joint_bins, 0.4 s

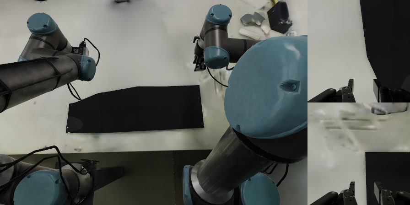R joints 85 -69 116 -137 -90 -96, 526 -212 206, -1 0 -100, -100 -3 1, 39. L joints 79 -75 125 -140 -90 -102, 479 342 206, 0 0 -100, -100 -3 0, 39. Camera 82 2 948, 32 -1 -95, 1 -100 2

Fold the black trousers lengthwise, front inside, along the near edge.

128 128 128 128 128 128 114 128 128 128 128 128 128 114
